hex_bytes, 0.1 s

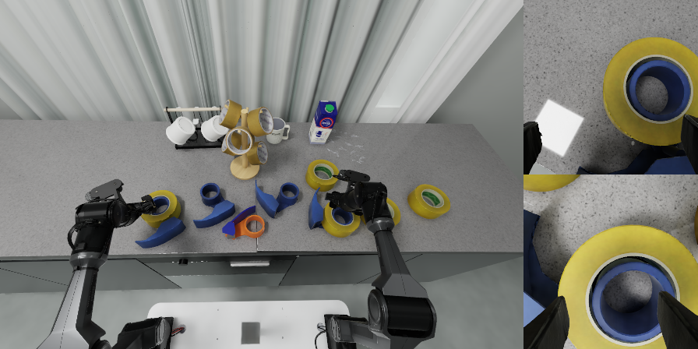R 308 678 355, 10 94 31, 95 0 -30, 55. L -365 641 294, -21 86 45, 86 -6 51, 99. Camera 783, 4 82 58, 100 -4 0

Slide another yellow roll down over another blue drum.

8218767FC7FF80E8047157FA7F87D17F98267FF017
